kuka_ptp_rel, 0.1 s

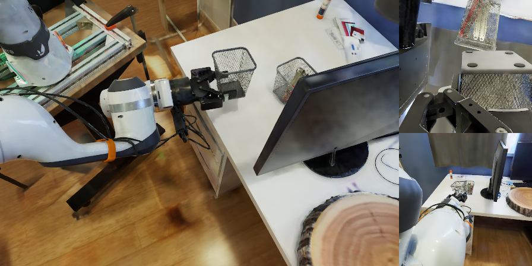R joints -61 85 53 -136 110 143 131, 450 305 114, 58 81 -1, -80 57 -18, 77. Camera 680 -92 681, -30 35 -89, 75 67 1

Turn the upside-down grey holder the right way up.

PTP_REL {A1 0.81, A2 -0.14, A3 -0.86, A4 0.60, A5 -0.51, A6 -1.00, A7 0.22}
GRIP(36.9)
